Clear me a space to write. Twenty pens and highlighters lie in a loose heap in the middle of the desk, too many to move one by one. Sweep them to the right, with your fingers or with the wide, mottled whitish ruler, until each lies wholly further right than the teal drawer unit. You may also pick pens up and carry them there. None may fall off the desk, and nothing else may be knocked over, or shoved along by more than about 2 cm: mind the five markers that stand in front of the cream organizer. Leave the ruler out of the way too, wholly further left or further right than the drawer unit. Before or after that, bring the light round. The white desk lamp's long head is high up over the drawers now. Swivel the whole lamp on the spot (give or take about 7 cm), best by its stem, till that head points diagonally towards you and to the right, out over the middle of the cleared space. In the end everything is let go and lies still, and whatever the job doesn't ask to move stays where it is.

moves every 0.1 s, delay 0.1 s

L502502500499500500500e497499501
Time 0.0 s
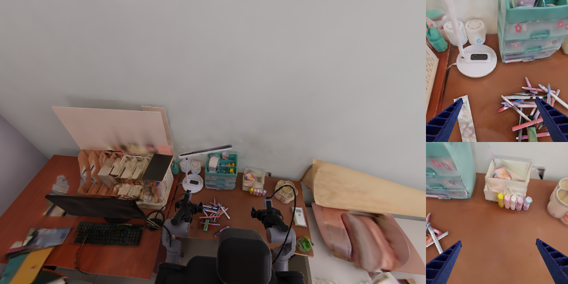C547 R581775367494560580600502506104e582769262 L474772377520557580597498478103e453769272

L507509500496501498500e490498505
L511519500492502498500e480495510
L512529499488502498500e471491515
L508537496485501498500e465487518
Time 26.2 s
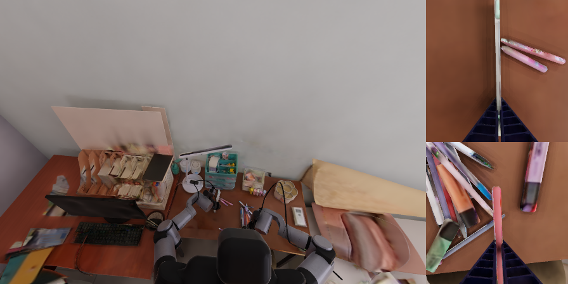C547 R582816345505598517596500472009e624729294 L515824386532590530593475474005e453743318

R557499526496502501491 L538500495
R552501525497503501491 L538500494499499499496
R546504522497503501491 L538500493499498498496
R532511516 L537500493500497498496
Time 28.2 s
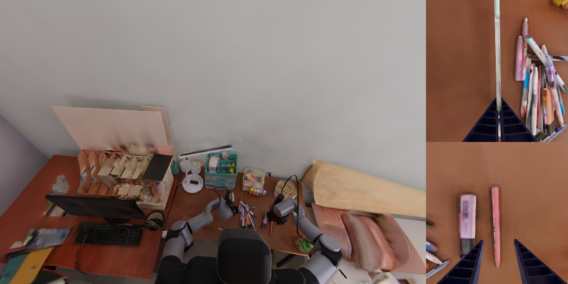C547 R609813356503599514596500473057e628722292 L537816370529589535596471495005e462748315

R501465510514490499500 L467498452500484501496e465517478
R502466510514489499500 L468499451500484501496e471516476
R501466510514489499500 L467499452500485502496
R501472508512492499500 L467500452499485502496
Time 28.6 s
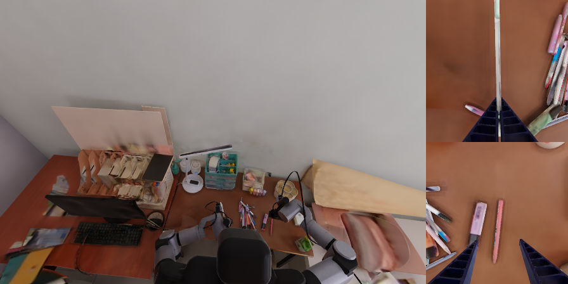C547 R610799360502594534599503487059e635714284 L522816352517590541594474519005e449755305

R500479505509494499500 L468499454499485502496
R500489503504496500500 L476503462500487501496
R501495502 L483507470500489501496
R501498502 L492515482499492501496
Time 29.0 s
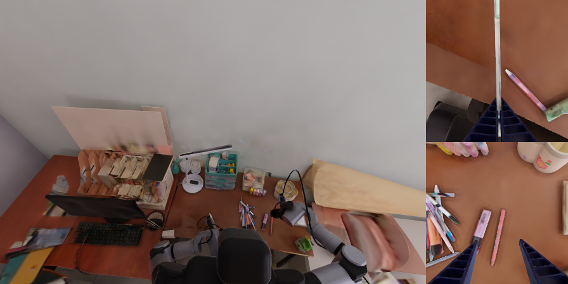C547 R610795361500592540600503494059e638710280 L511817336506590543589476538005e445760296

R501498502 L501520490499495500496
R501498502 L514515500
R501498502 L525508506
R501498502 L532501512501501499496
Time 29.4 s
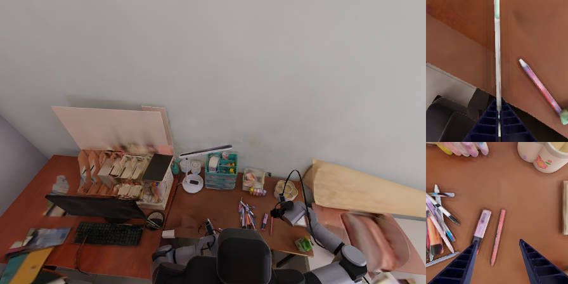C547 R610795361500592540600503494059e638710280 L516823335504591542587476543005e449762293

R501498501 L531500513
L531500512501502500496
L532499512e528492518
L533499510500506500496e524489521
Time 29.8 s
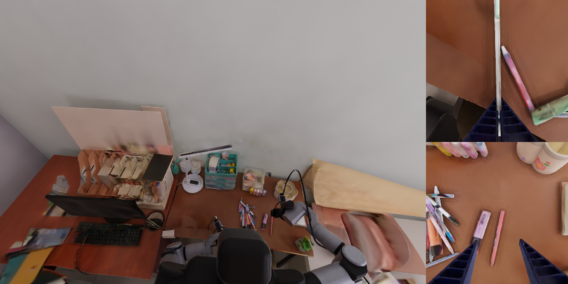C547 R610794362500592540600503493059e638710280 L529824339505590543588476541005e461761298

L534499510501511500496
L532499507501513500496
L532499505500514500496
L528499505500515500496e512486518
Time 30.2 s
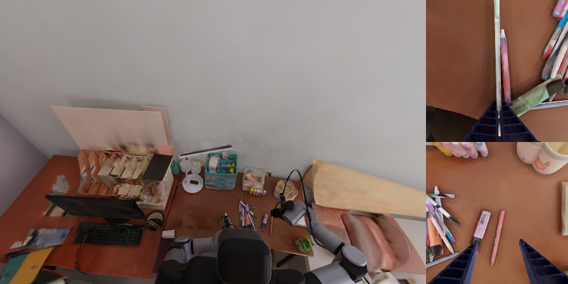C547 R610794362500591540600503493059e638710280 L543824341513590541594476524005e468757304

L522499504501516500496e506485519
L517499504501518501496
L516499503501518500496
L509499504501510500496
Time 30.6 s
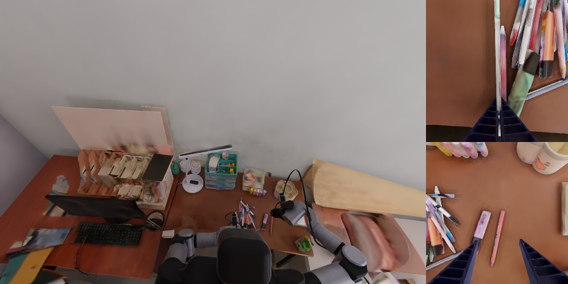C547 R610794362500591540600503494059e638710280 L552823341523590537597475499005e471753309

L502499502
L501499501
hold
hold
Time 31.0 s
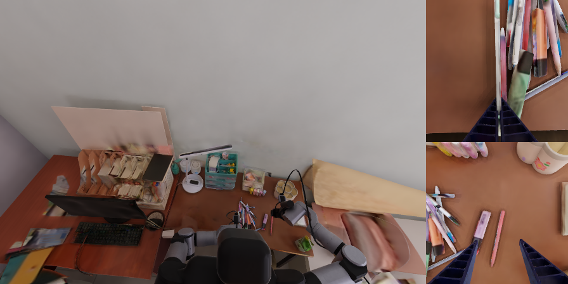C547 R610794362500591540600503494059e638710280 L552823342523590536597476497005e468752310

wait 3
L482496505
L465493510
L450493514500499499496
L447493513
L444497514500500497496
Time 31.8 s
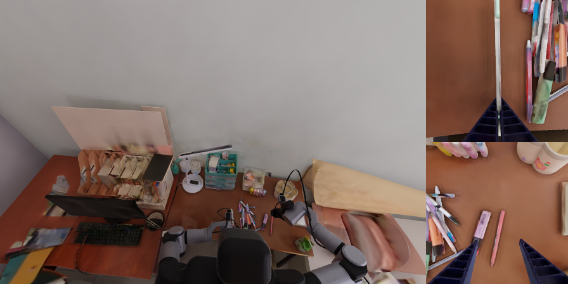C547 R610794362500591540600503494059e638710280 L534821347524590536597476497005e453750311

L446498513500501495496
L443500512499501495496
L443500513499500495496
L443500513500500496496
